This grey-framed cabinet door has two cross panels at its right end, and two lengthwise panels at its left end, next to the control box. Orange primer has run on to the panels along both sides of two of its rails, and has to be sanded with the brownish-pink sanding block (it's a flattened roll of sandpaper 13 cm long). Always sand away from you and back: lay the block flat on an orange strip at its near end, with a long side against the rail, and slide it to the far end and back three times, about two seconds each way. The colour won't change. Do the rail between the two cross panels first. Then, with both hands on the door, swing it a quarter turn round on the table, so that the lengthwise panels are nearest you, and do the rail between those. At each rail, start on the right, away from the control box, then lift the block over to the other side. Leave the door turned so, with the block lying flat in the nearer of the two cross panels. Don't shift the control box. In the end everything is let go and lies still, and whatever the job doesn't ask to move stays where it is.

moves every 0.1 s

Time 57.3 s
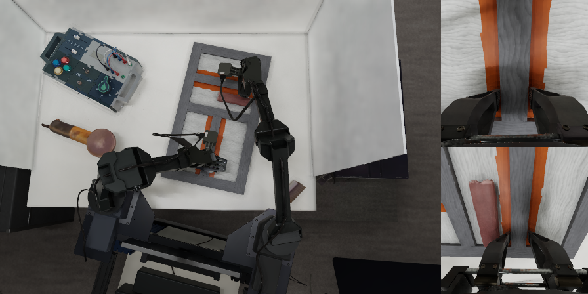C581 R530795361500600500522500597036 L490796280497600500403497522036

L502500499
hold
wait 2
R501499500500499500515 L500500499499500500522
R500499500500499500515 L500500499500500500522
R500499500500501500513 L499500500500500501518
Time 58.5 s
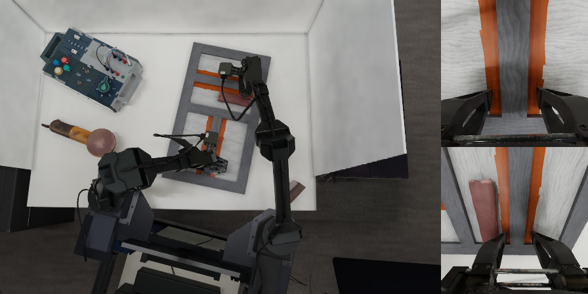C581 R530794362500600502521498598050 L490796280497600500403497522056

R499489498 L500471501
R499484498 L495461505500501499500
R498482498 L490459510500502499500
R498484498 L487465511
R496488496499500498512 L477476514500504500500
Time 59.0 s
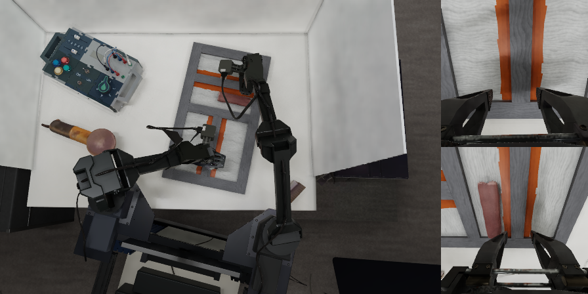C581 R531788361500600501522499598052 L488781283498600500403498524056

R494490495499500497512 L470483517500507500500
R492490493499499496507 L465487521500507500500
R491492495499498497500 L474492515500504500500
R490495493499498495500 L474492515500504500500
R489497491498499493500 L471492516499506501500
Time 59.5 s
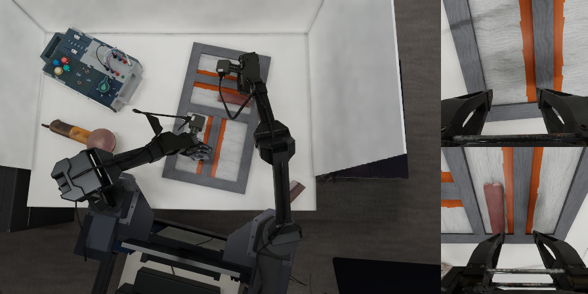C581 R530785360505600500522499598061 L478777290498600500405498532056

R486497489498499492500 L465490521499506501500
R488498490499499494500 L474493515499504500500
R488498490499499494500 L474493515500504500500
R490498489498499494500 L471493516500506500500
R489498488498499492500 L466491521500507501500
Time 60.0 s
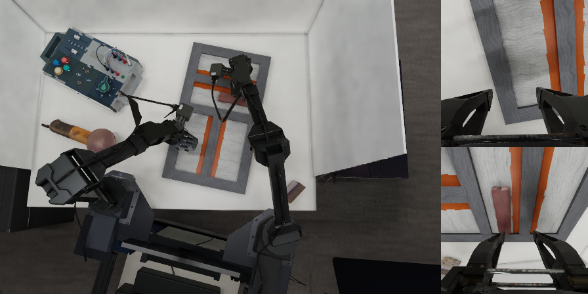C581 R526784356515599497523499597061 L464772300498600500409499542056

R490498490498499494500 L473494515499504501500
R488499490498499494500 L474494514499504501500
R489499489498499493500 L471493515499506500500
R488499488498499492500 L467492518499506500500
R489500490499498494500 L475495514499504500500
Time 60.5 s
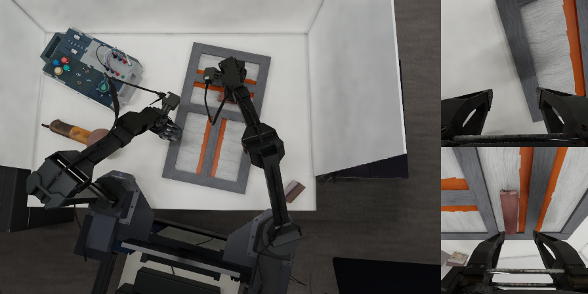C581 R522783352524597495523499597061 L452768309498600499413499549056

R490500491499498495500 L479496511499503501500
R493500491498499495500 L483496510499504500500
R493500492498499495500 L484495511500503500500
R493500493499499496500 L487495511
R493501495499499497500 L491495509501502499500
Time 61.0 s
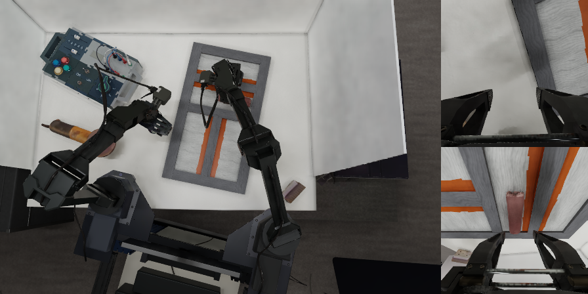C581 R521782349530595494523499597061 L445767313497600498415499553056

R494501496 L492495508
R495501496499499497500 L494496507501502499500
R494501497 L495497506
R494502496 L495497506500502500500
R493502497500499498500 L494496507
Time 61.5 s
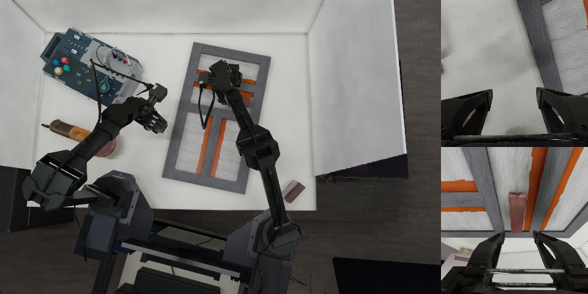C581 R520782348532595493523499597061 L442766315498600498417499555056

R494502497 L497497506
R496502498 L499499503
R497502498 L501499502
R497503498 L501499502
R497503498
R497503498
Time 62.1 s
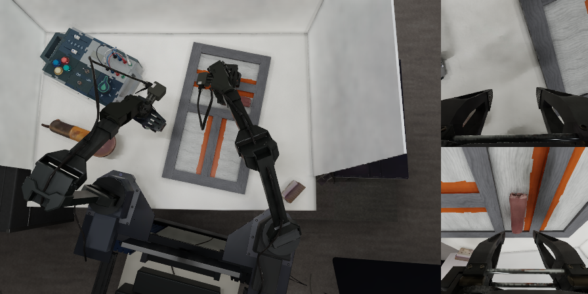C581 R519782348533594493523499597061 L441765316498600498417499555056

R498503498
R499503499
R501503499
R500502499
R500502499
R500502499
R500502499
R500502499
R500502499
hold
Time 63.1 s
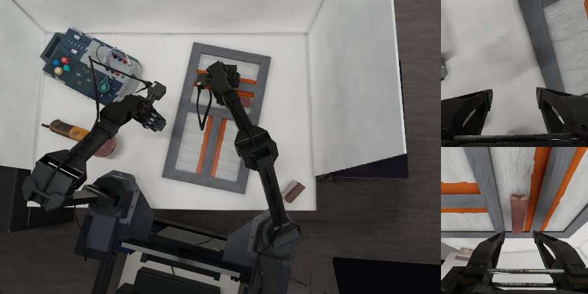C581 R518782348533594493522499597061 L441765316498600499417499556056

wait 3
R500509500
R500515500
R501517500
R501511500
R501509500
